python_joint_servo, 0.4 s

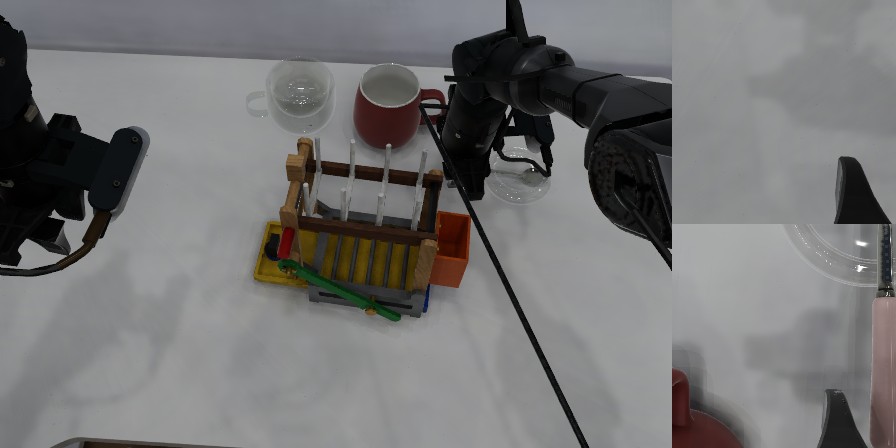R joints 18 155 -118 -5 46 106, 509 -144 50, 20 0 -98, -97 -12 -20, 34. L joints -10 104 -59 6 48 79, 310 254 188, 0 5 -100, -100 9 0, 29. Camera 8 -16 694, 54 3 -84, 5 -100 0
right.servo_j([0.311, 2.701, -2.052, -0.090, 0.811, 1.851])
right.gripper.move(0.034)
left.servo_j([-0.182, 1.821, -1.025, 0.100, 0.837, 1.381])
left.gripper.move(0.029)

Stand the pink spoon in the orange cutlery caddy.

right.servo_j([0.306, 2.700, -2.049, -0.077, 0.808, 1.838])
right.gripper.move(0.000)
left.gripper.move(0.030)
